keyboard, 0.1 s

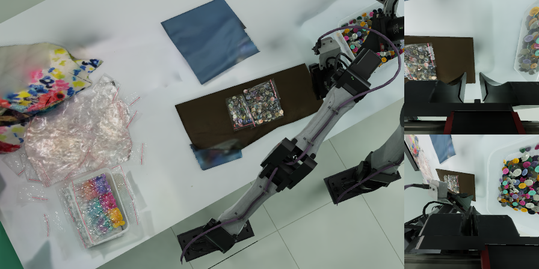R 424 1214 380, -67 74 5, 73 64 25, 0. L 334 1312 307, -20 89 42, 94 4 35, 34. Camera 1365, 0 99 12, 100 0 0

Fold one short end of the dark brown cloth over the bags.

L> x1
